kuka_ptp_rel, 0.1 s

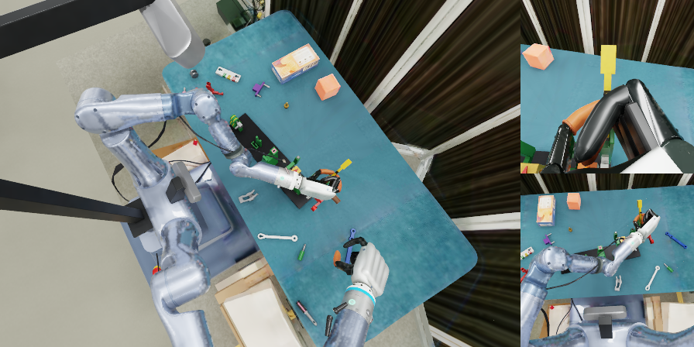R joints -7 -45 109 -91 124 54 -183, 362 -357 362, -17 76 -63, 99 12 -12, 18, tips -35 95 111, -58 112 138, -43 77 79, -57 76 66, -73 78 56. L joints -101 -109 -18 -65 31 52 124, 508 -174 229, 82 20 -53, 24 -97 1, 7, tips 10 98 111, 34 114 138, 30 83 80, 44 81 69, 59 84 56. Camera 197 -224 1051, 12 20 -97, 87 -50 0

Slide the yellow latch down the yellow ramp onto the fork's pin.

R: GRIP(21.4)
L: PTP_REL {A1 0.03, A2 -0.17, A3 0.09, A4 -0.07, A5 0.02, A6 0.27, A7 0.03}
L: GRIP(5.5)
